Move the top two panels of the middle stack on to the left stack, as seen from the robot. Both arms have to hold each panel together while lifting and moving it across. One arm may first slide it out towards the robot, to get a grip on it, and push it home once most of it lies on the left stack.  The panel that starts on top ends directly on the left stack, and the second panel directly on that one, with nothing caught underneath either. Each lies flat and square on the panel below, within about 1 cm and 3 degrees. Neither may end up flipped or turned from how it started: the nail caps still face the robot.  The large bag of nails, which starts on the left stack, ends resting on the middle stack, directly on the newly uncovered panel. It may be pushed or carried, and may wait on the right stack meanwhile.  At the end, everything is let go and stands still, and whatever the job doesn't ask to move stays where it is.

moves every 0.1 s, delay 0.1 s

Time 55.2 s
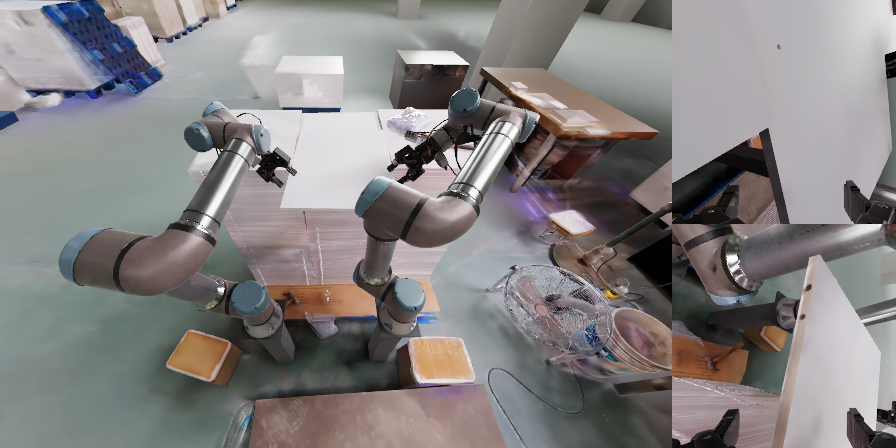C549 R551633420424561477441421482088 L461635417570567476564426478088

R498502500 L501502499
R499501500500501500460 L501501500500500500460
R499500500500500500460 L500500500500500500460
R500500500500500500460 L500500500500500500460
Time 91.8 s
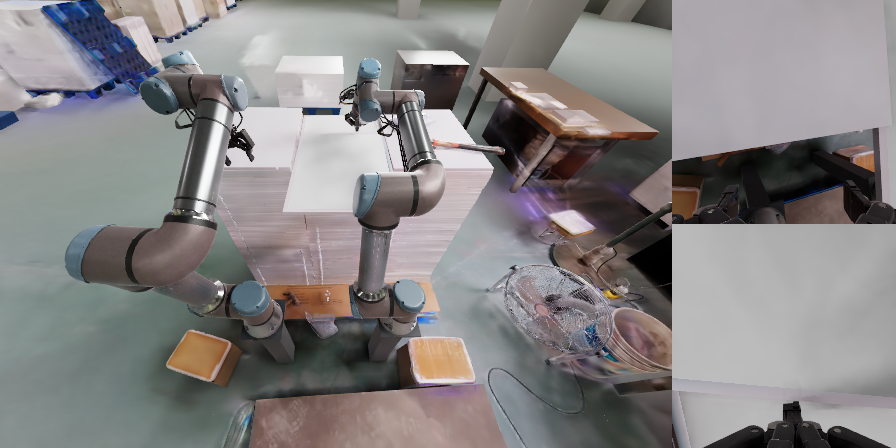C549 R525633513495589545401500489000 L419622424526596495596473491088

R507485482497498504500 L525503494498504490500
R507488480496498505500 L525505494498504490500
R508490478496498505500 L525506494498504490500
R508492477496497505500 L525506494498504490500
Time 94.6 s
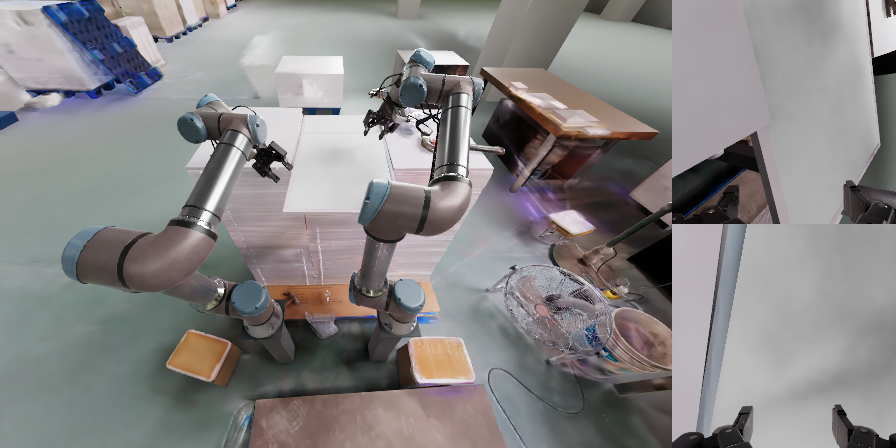C549 R538623476462590520408466479074 L458630417570568476564426478088

R510497476496497506508 L502501498
R510498476495498506507 L501501498
R510498476495498506500 L501501498
R509498477496498505500
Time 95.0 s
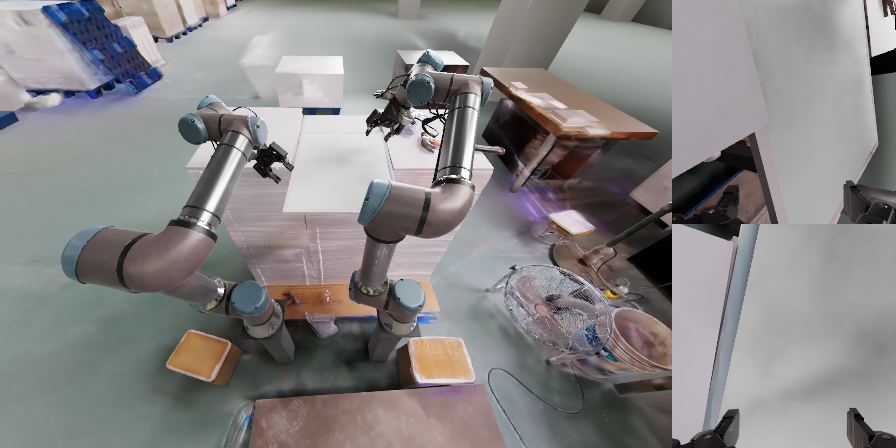C549 R540622470458589516410461478088 L459630417570567476563426478088

R509497477496498505500
R509497477496497505500
R509497477496497505500
R509497477496497506500
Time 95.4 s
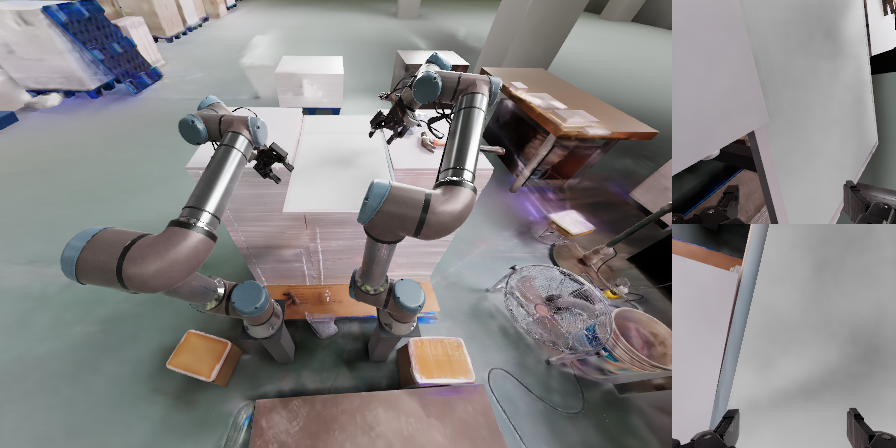C549 R542622464454588512413457478088 L459630416570567475563426478088

R510497477496498506500
R510496477496498506500
R510496476496498506500
R509496477496498505500
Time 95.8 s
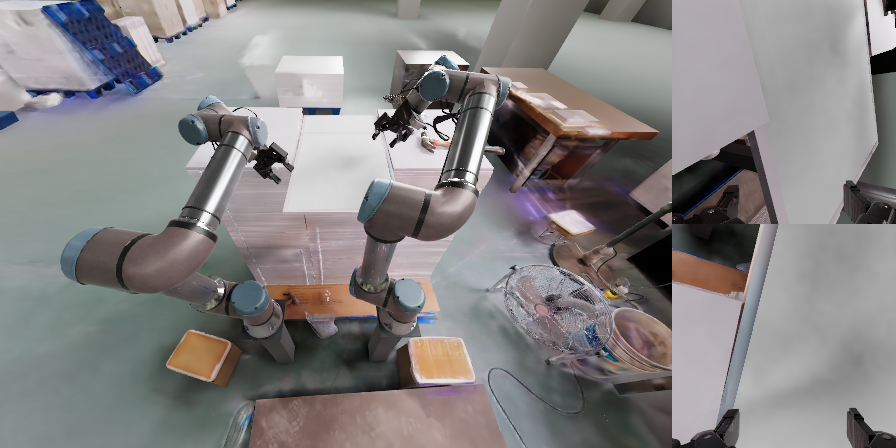C549 R544622459449586508415452478088 L459630416570567475563426478088

R509496477496497505500
R509496477496497505500
R510496477496497505500
R510496477496498505500
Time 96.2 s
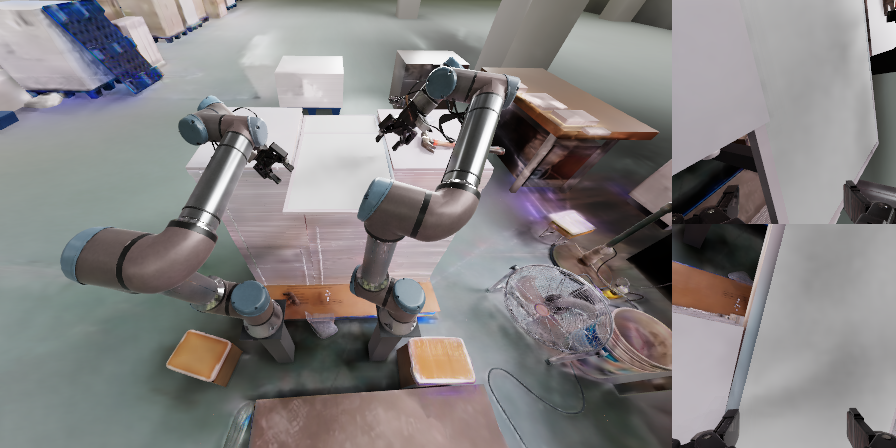C549 R546621453445584503418447477088 L459631416570567475563426478088

R510496477496498506500
R510496477496498506500
R509496477496498506500
R509496477496497505500
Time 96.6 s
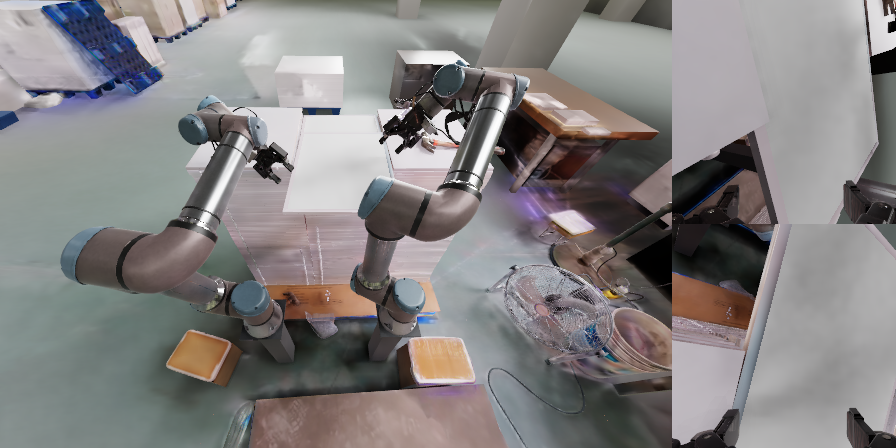C549 R549621448441581499421443478088 L459630416570567476563426478088

R509497477496497505500
R509498477496497505500
R509500476496497505500
R508500476496497506500
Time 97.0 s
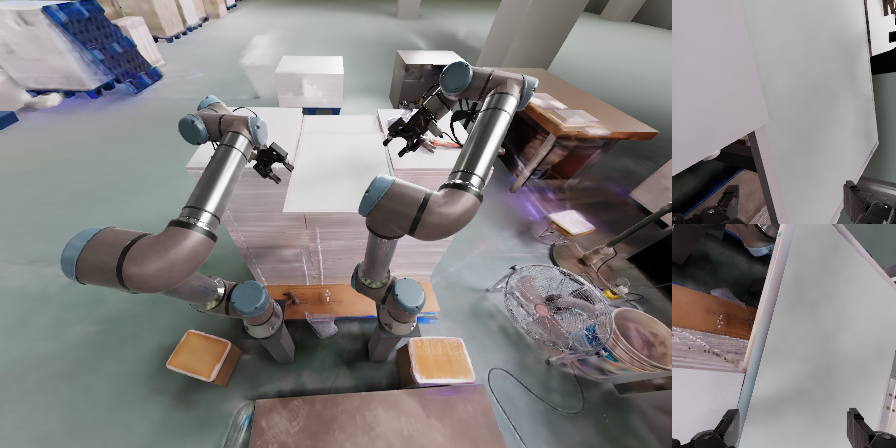C549 R551620442438578495424438478088 L459630416570567476563426478088

R508501476495498506500
R508502476495498506500
R508502476495498506500
R508501477495497506500
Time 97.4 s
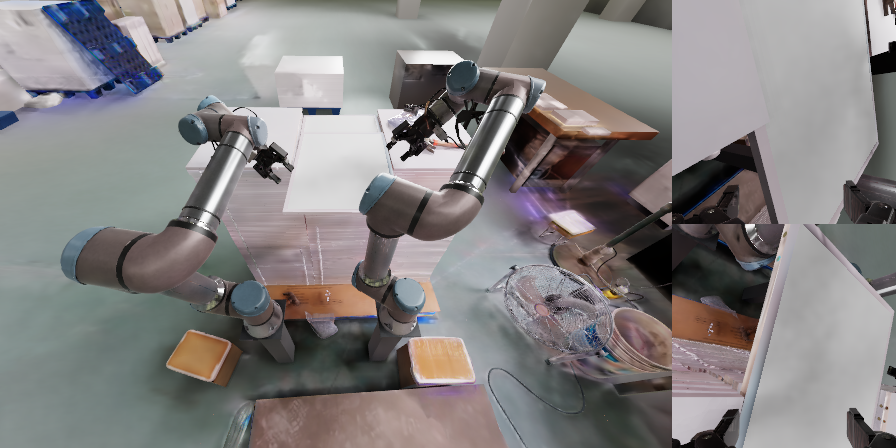C549 R553620437434575491428434479088 L459630416570567476563426478088

R507504478496497506500
R505506479496497505500
R504508480496498505500
R503508482496498505500
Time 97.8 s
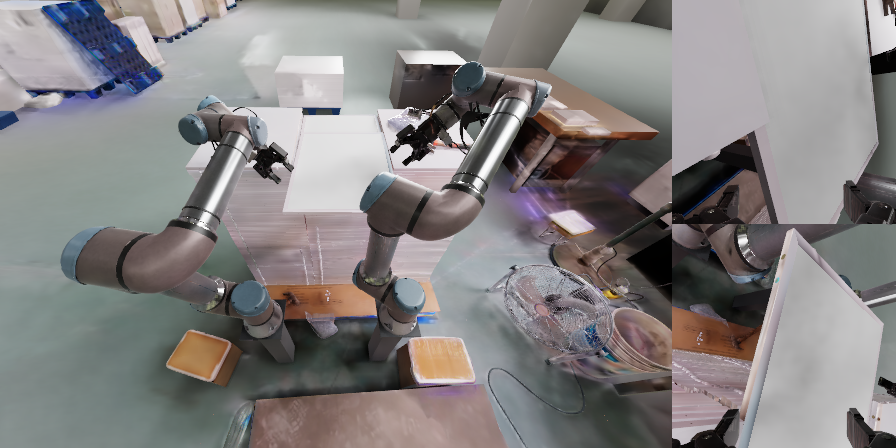C549 R554621431431571486432430479088 L459630416570567476563426478088

R503508483496498504500
R503508485497498504500
R502507486497498504500
R502507488497499503500
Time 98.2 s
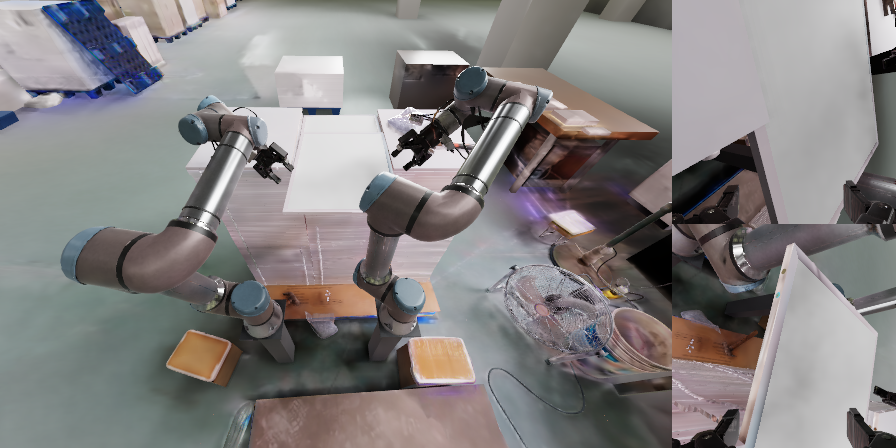C549 R555623427429568483435427480088 L459630416570567476563426478088

R502506489498499503500
R502505490498499503500
R501505491498499502500
R501504492
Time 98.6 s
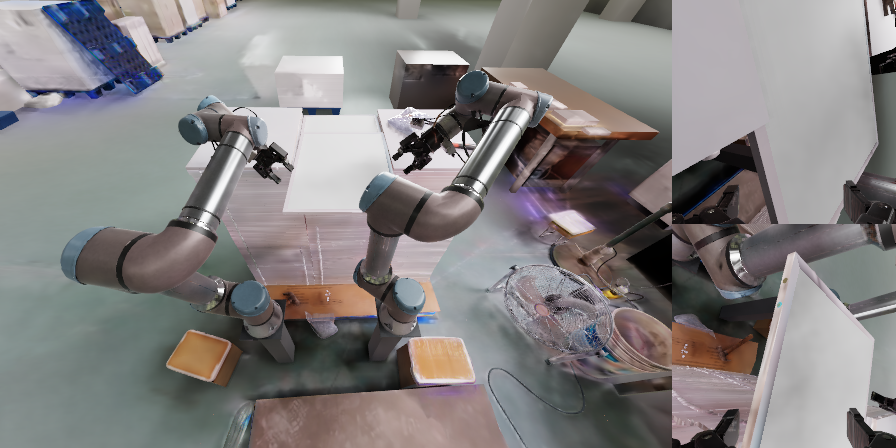C549 R555625425427566481437425481088 L459630416570567476563426478088

R501504493498499502500
R501503493
R501503494
R501502494
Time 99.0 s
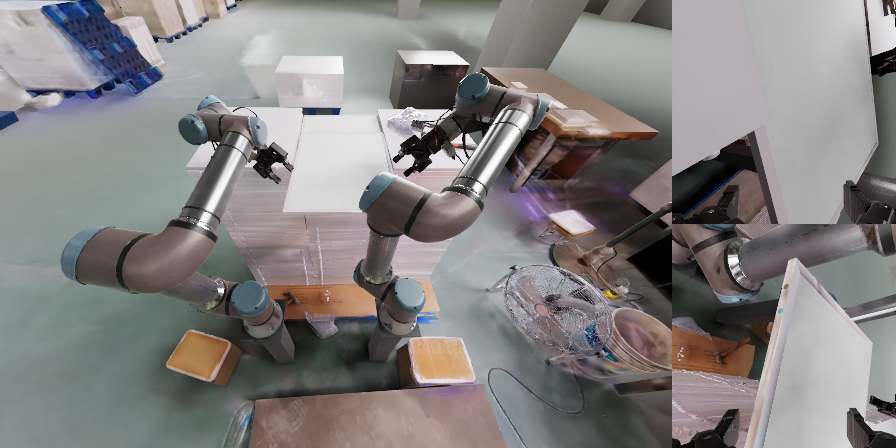C549 R555626423426564479438423481088 L459630416570567476563426478088

R501502495499499501500
R501502496
R501502496
R501502496499500501500
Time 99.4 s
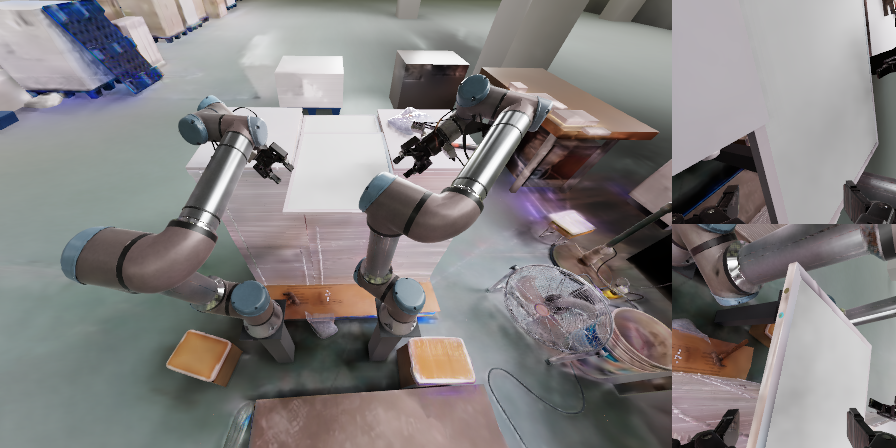C549 R555626422426564479439423482088 L459630416570567476563426478088

R501502496
R500502496499500502500
R500502496
R500503497
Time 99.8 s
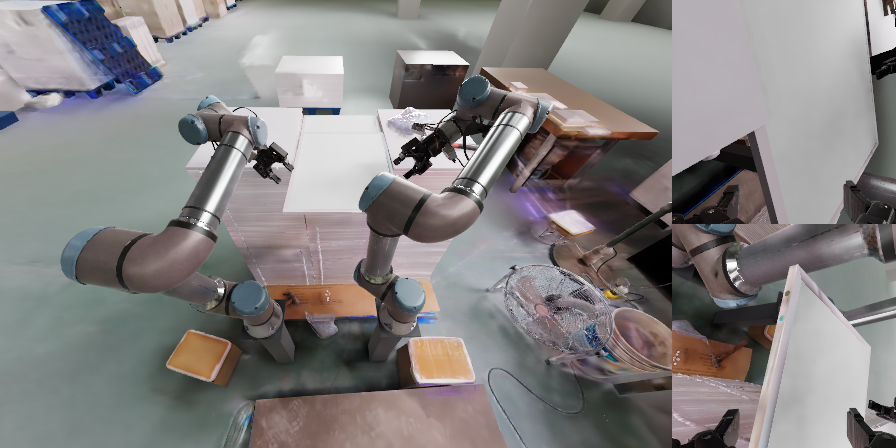C549 R555627421425563478440422482088 L459630416570567476563426478088

R500503497
R500503497
R500502497499499501500
R501502497
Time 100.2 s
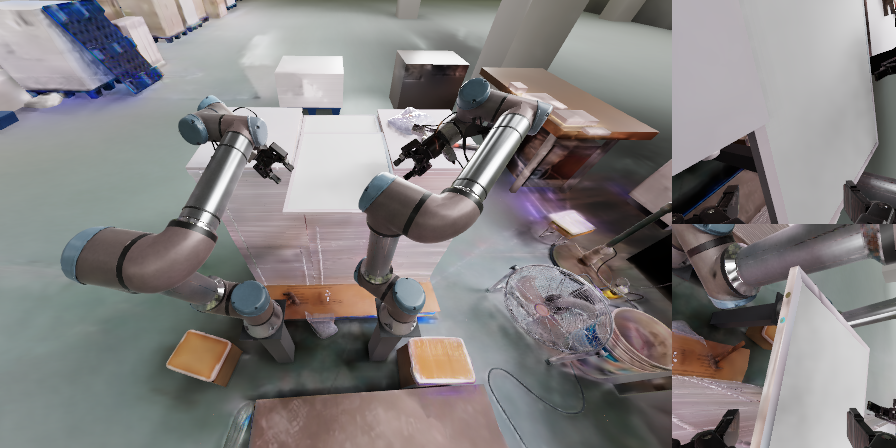C549 R555628420425562478441421482088 L459630416570567476563426478088

R501501498
hold
hold
hold
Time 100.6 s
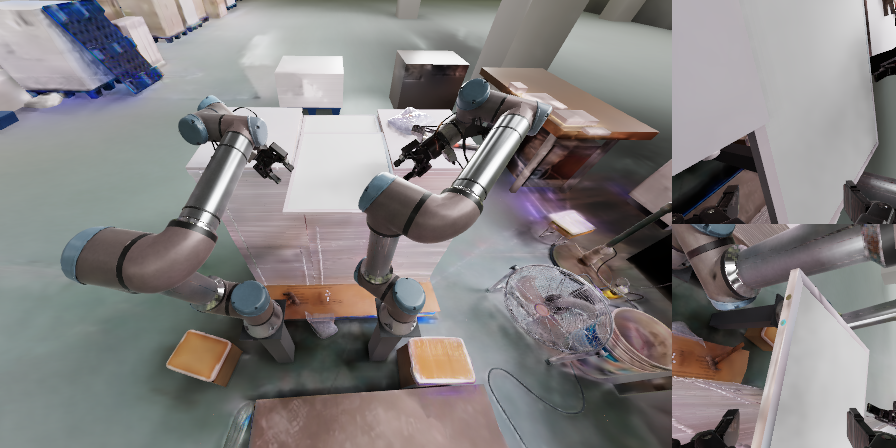C549 R555628420425561477441421482088 L459631416570567475563426478088

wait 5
R497505500 L502505500
R494511500 L504510500
R492516500 L507515500
R489519500 L508518500
R488520500 L509520500
R489519500 L509519500
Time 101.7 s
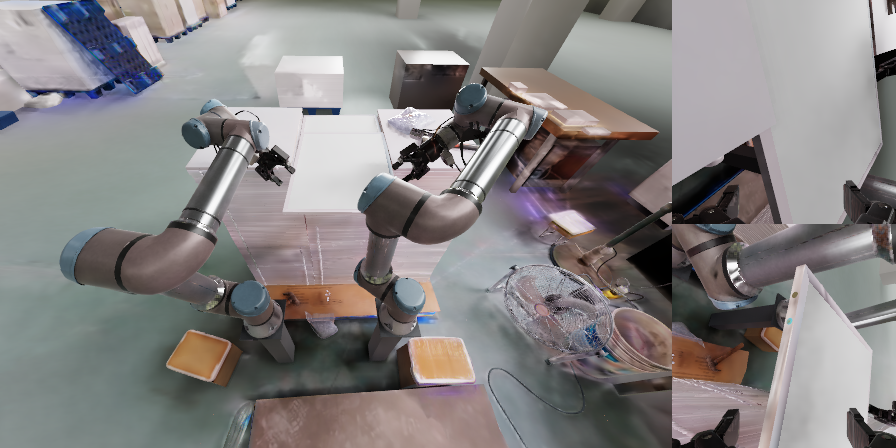C549 R554632420424561476442421482088 L460634416570567476563426478088

R490517500 L508517500
R492515500 L506514500
R494511500500500500460 L504510500500500500460
R496507500500500500460 L503506500500500500460
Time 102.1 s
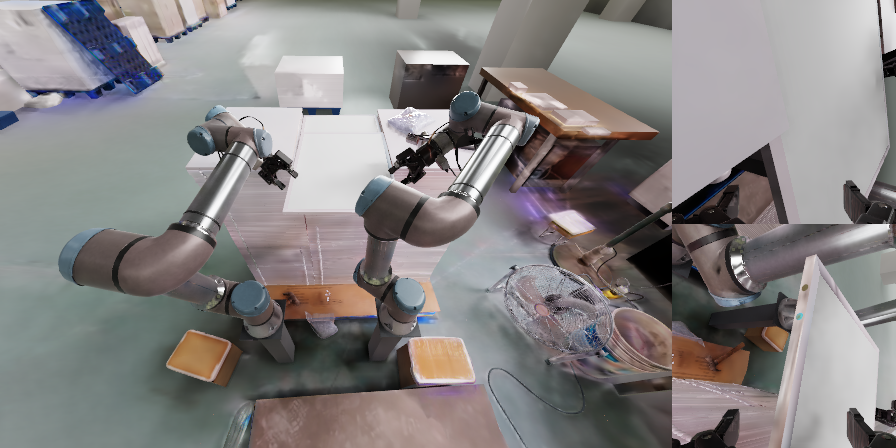C549 R552636420424561476442421482088 L462638416570567476563426478088

R497504500500500500460 L502503500500500500460
R498502500
R498501500501500500460 L501500500500500500460
R499500500501500500460 L500500500500500500460
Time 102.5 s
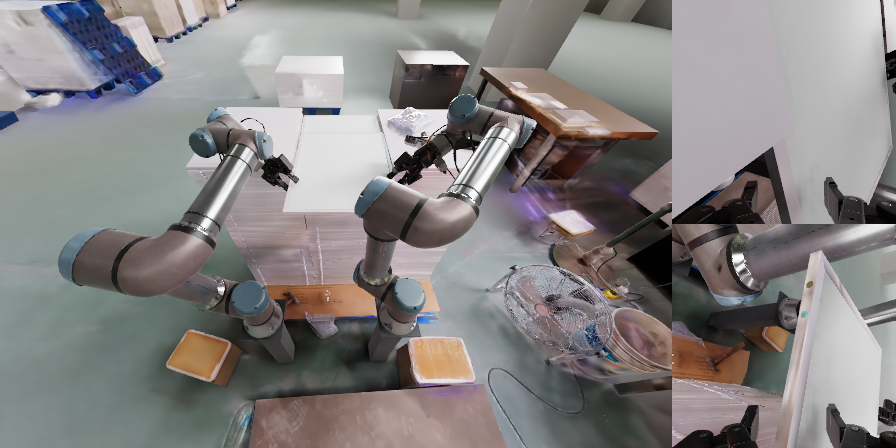C549 R551637420424561476442421483053 L462639416570567475563426478054

R500499500501500500460 L500500500500500500460
R500499500500500500460 L500500500500500500460
R500499500500500500466 L500500500500500500464
R500499500500500500473 L500499500500500500472
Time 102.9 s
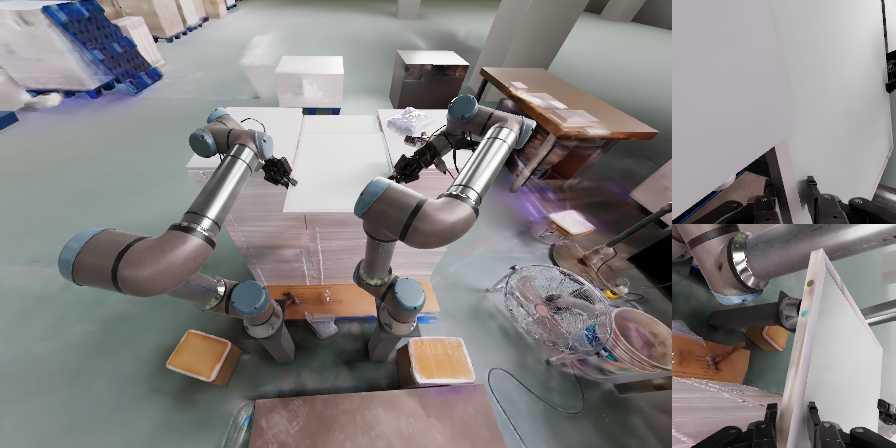C549 R551638420424561477441421482027 L462639416570567475563426478029

R500499500500500500473 L500499500500500500472
R500499500500500500473 L500499500500500500472
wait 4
R501495501 L501495499
R502491501 L502492499500499500490
R502486502 L503486499
R503483502501499500490 L503481499501498500490
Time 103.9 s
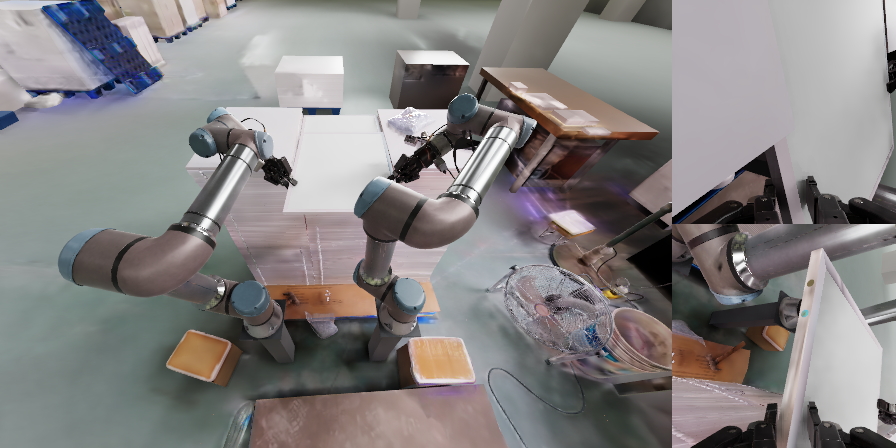C549 R551637420424561477441421482027 L462639416570567475564426479029

R502480502 L503477499
R502481502 L503477499
R502480501501499501490 L502476499
R501480501 L502475499501499501490
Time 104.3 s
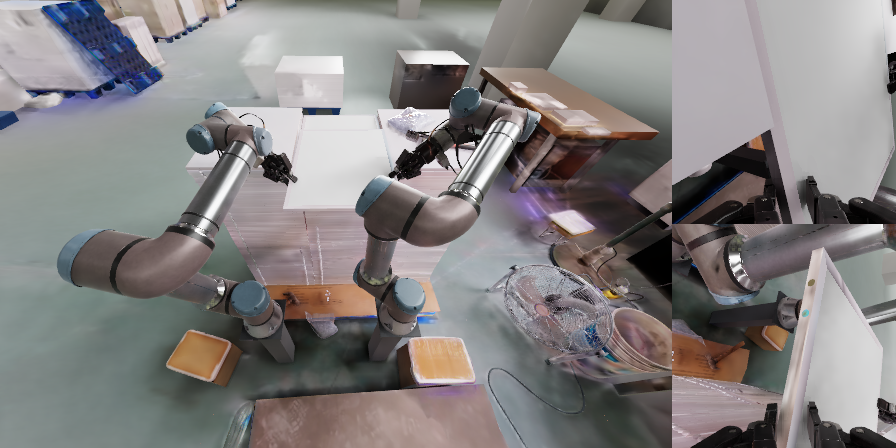C549 R552633420425562477441421481027 L463635416570567477564426479029

R501479501 L502474499
R501479501 L502474500
R501478501500499501490 L502473500
R501479501 L501475500501500501490
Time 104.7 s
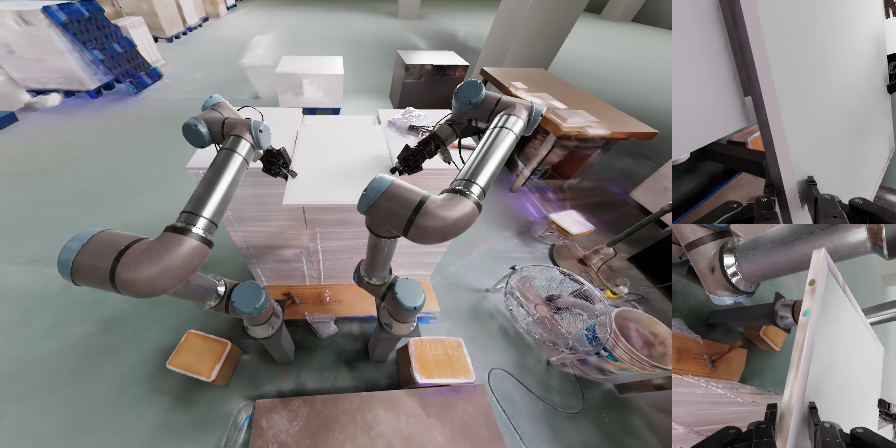C549 R552628421424561477442421480028 L463629415570568477565427479029

R501484501 L501481501
R501489500 L501487501
R500494500 L501492501
R500497500 L501495501
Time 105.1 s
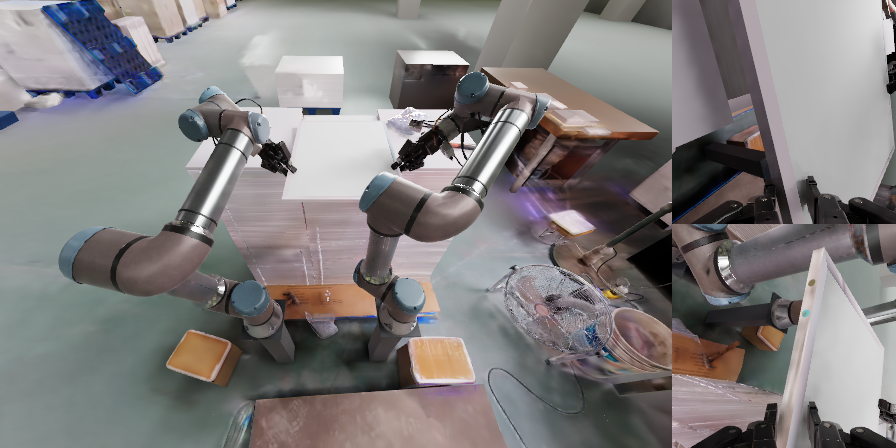C549 R552624421424561476443421480028 L463624415569569478565427479029

R500498500 L501497501
L501498501
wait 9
R494499500 L494498500
R488499500 L489498500
R482499500 L483498500
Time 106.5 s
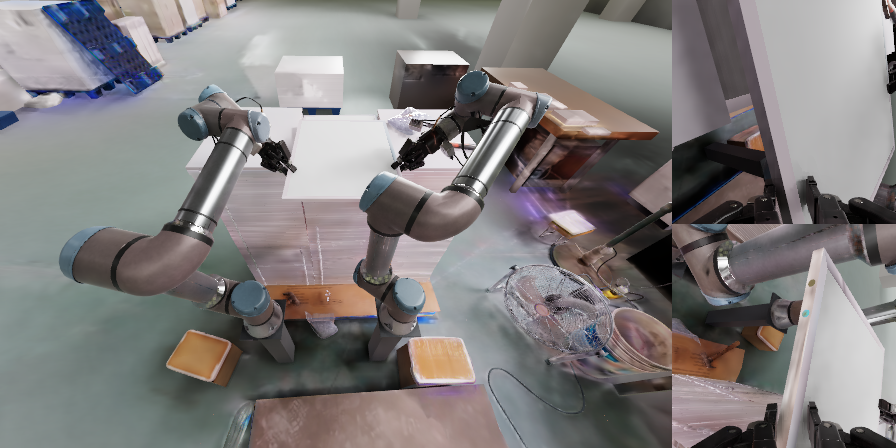C549 R552623421424561476443421480028 L463624415569569478566427479029

R478499500 L479499500
R476500500 L477499500
R475500500 L476499500
R475500500500500501490 L475499499
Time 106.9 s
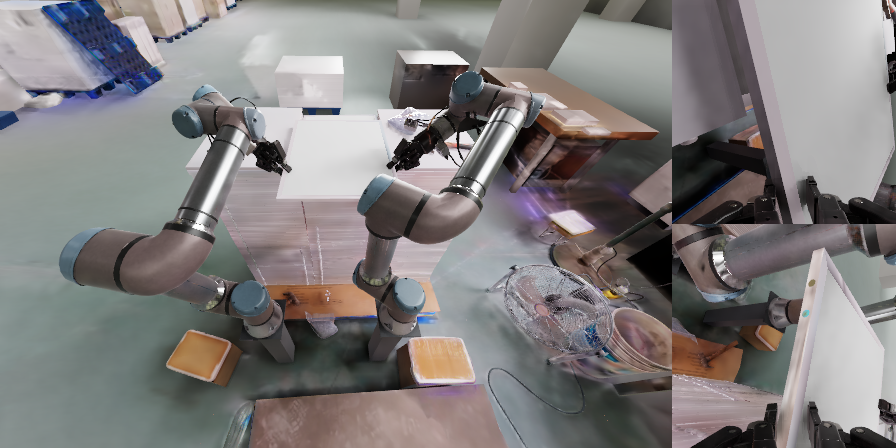C549 R547623421424561476443421480028 L458624415569569478566427479029

R476500500 L477498499
R476499500 L477498499
R476499500 L477498499501499500490
R476499500 L477498500
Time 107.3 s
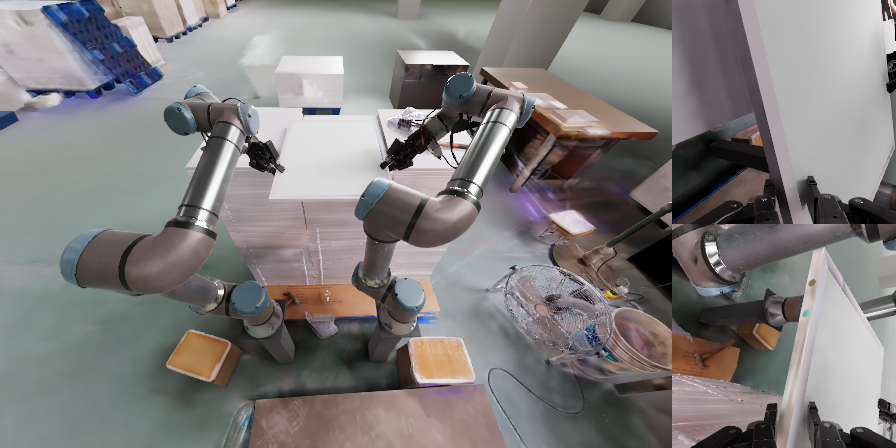C549 R542623421424560476443420480028 L453624415569569478566427479029

R475500500 L476499500
R475500500 L476499500
R474500499 L475499500
R474499499 L475499499
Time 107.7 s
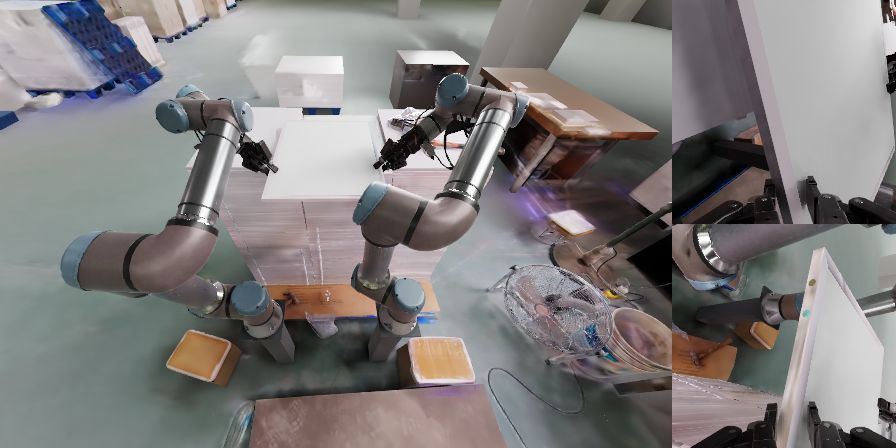C549 R536624421424560476443420480028 L447624415569569479566428479029

R476499500501499500490 L477498499
R476499500 L477498500
R476500500 L477498500
R476500500 L477499500
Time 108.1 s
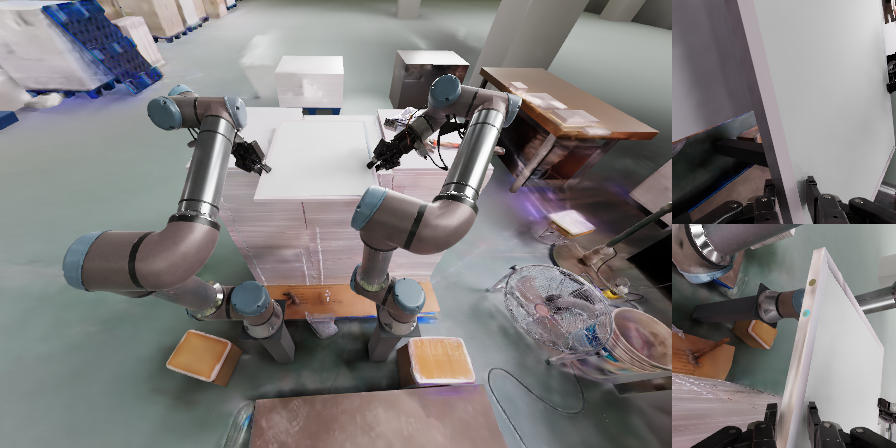C549 R530623421424560476443420479028 L441624414569569479566428479029

R475500499 L476499500
R475500499 L476499500
R474500499 L476499501
R474500500 L475499501
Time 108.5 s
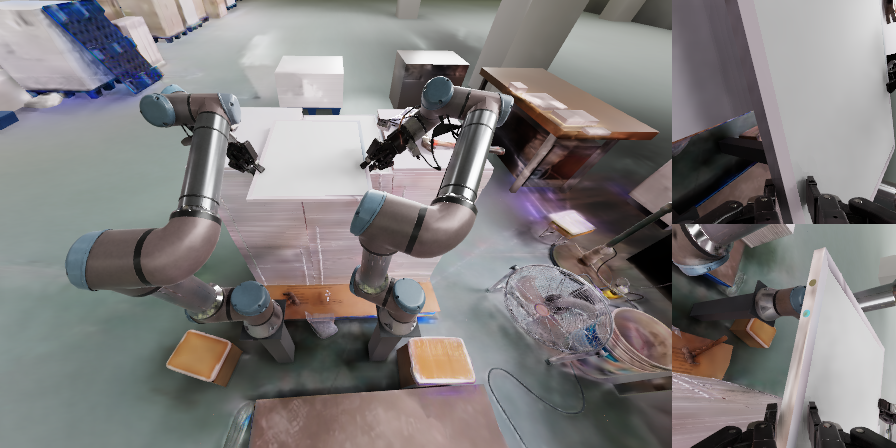C549 R524624421424560476443420479028 L435624414569569479566428479029

R476499500 L477499501
R476499500 L477499501
R476499500 L477498501
R475500500 L476499501
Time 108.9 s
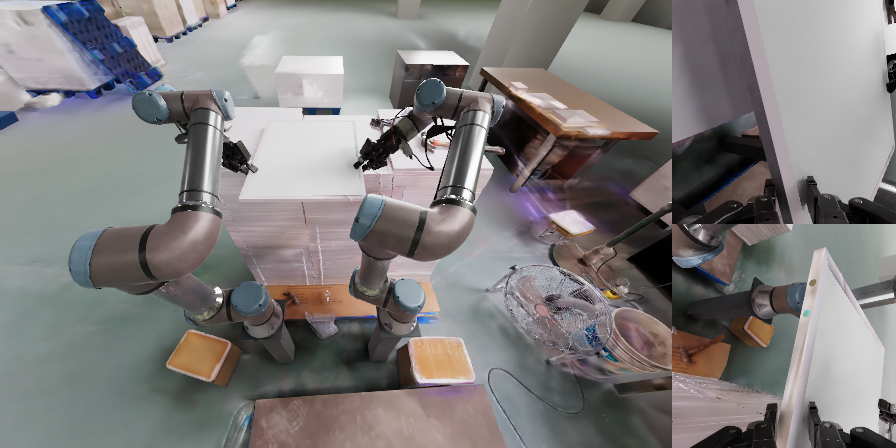C549 R519624421424560476443420479028 L430624414569569479566428479029

R474500500 L476499501
R474500500 L475499500
R474500499 L475499500
R474499499 L475499500
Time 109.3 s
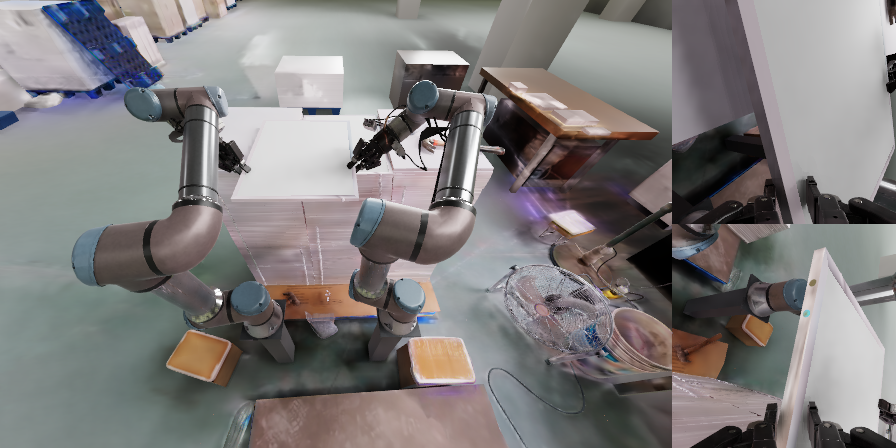C549 R513624421424560476443420479028 L424624414569569479566428479029

R476499500 L477499501
R476499500 L477499501
R476500500 L477499501
R475500500 L476499501
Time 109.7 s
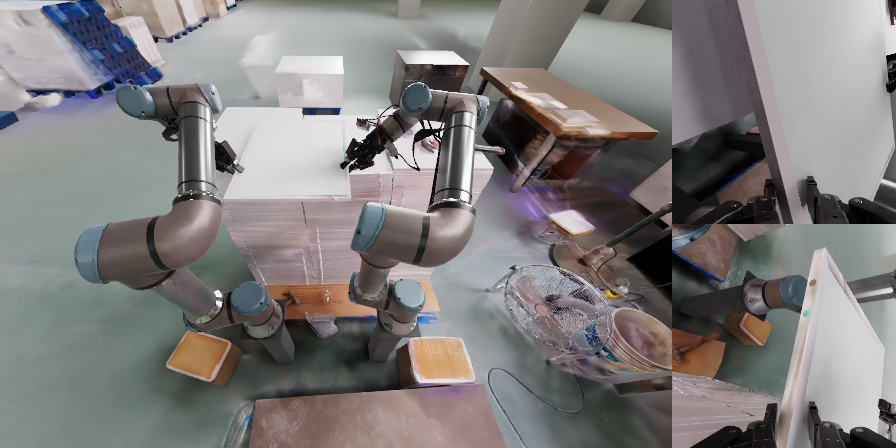C549 R507624421424560476443420479028 L418624414569569479566428479029

R475500500 L476499501
R474500500 L476499500
R474500500 L475499500
R474499500 L475499500
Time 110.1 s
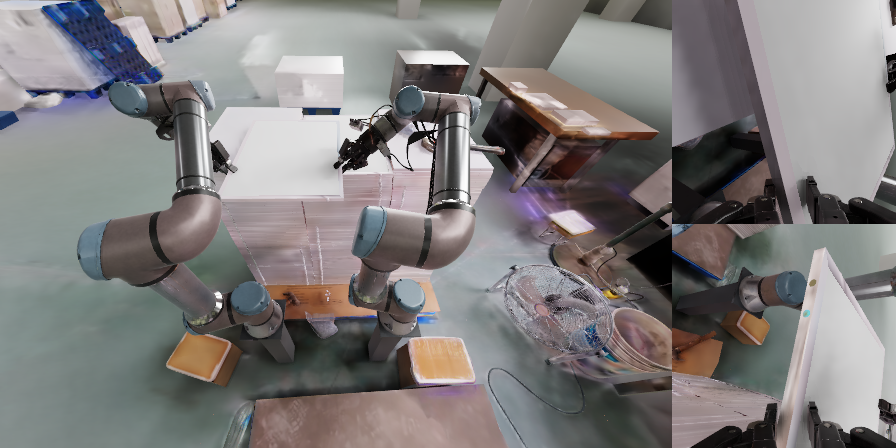C549 R501624421424560476443420479028 L412624415569569479566428479029

R475499500 L477499500
R475499500 L477499501
R475499500 L477499501
R475500500 L476499501
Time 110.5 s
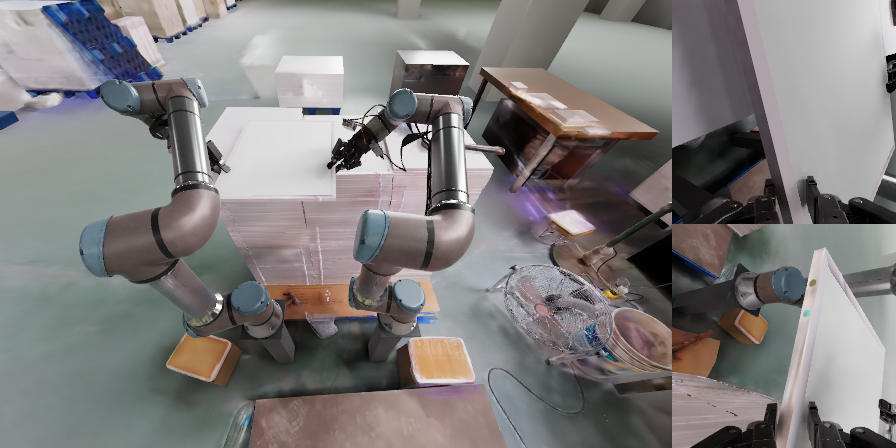C549 R495624421424561476443420479028 L406624415569569479566428479029

R475500500 L476499501
R474500500 L476499500
R474500500 L476499500
R474500500 L475499500
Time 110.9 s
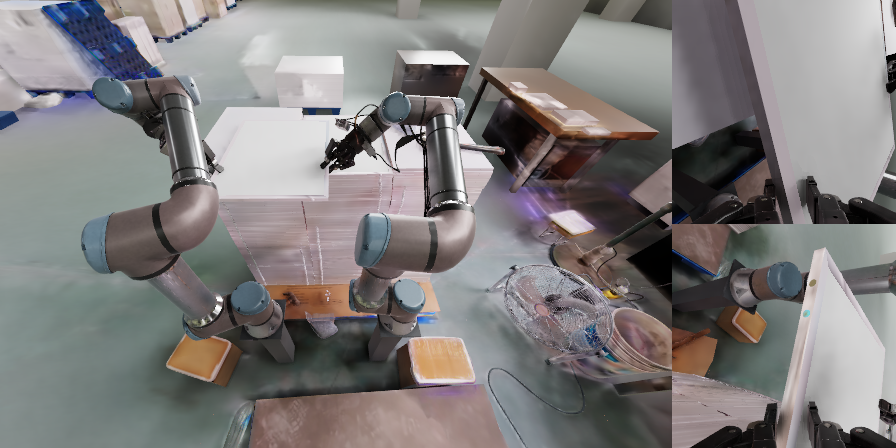C549 R489624421424561476443421479028 L400624415569569479566428479029

R475500500 L477499501
R475500500 L477499501
R475500500 L477499501
R475500501 L476499501
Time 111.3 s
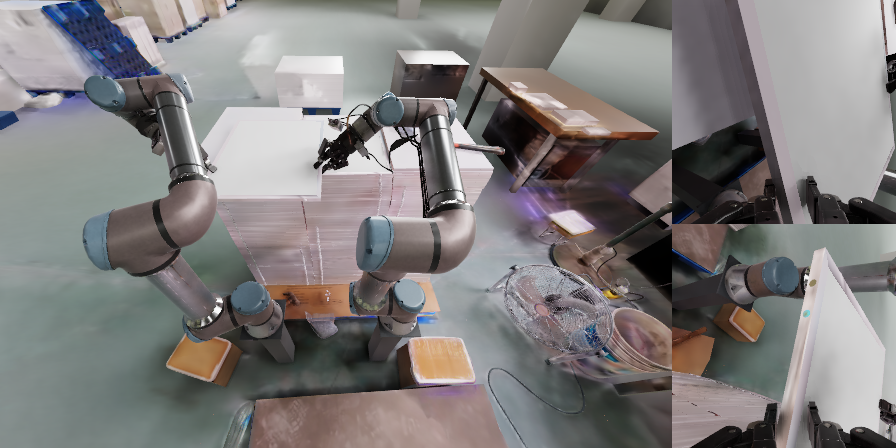C549 R484624421424561476443421479028 L394624415569569479566428479029

R474500501 L476499500
R474500501 L476499500
R474500501 L476499500
R474500500 L476499500
